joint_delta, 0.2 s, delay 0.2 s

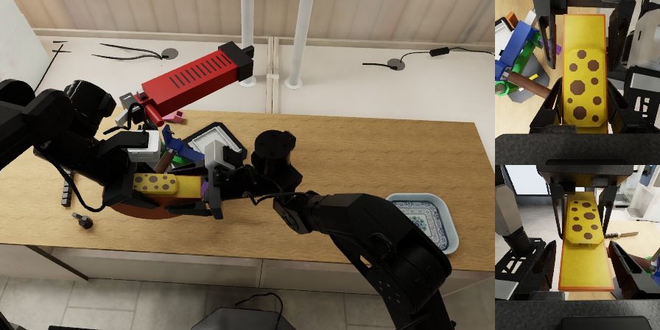R joints 42 137 -76 -55 58 -1, 298 143 261, -17 99 -4, 99 17 -4, 65. L joints -12 111 -92 63 -35 64, 292 175 263, 3 -54 -84, -98 -17 7, 46. Camera 40 -6 774, 53 4 -85, 7 -100 0

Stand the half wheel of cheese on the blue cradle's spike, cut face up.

R500501496503504500471 L500500500500500499490
